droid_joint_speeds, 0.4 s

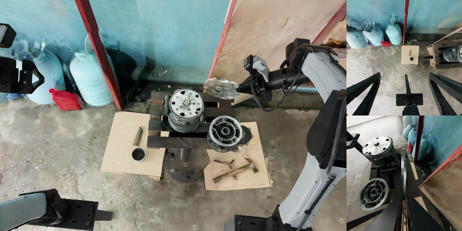R joints -4 124 97 -66 -52 -84, 413 -208 107, 3 79 -62, 98 -13 -12, 6. L joints 13 76 97 -83 7 12, 273 351 310, 48 -1 -88, -2 -100 0, 98. Camera 7 -26 760, 41 4 -91, 9 -100 0

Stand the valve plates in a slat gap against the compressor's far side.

[0.16, 0.08, 0.08, -0.01, 0.04, -0.06, 1.00, 0.00, 0.00, 0.00, 0.00, 0.00, 0.00, 0.00]
